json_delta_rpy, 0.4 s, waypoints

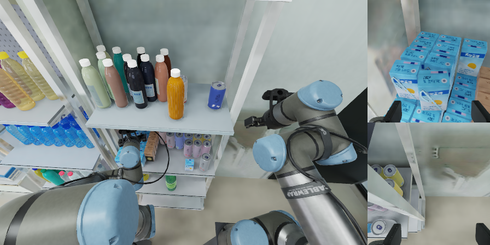R 371 -334 413, 47 1 -88, 2 -100 0, 88. L 448 276 190, 78 28 -56, 34 -94 0, 84. Camera -72 -26 892, 68 2 -73, 5 -100 2

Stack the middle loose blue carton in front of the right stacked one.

{"left": {"position": {"x": -37.4, "y": -17.9, "z": 23.4}, "rotation": {"roll": 0.4, "pitch": -1.5, "yaw": -1.1}, "grip": 1.00}}
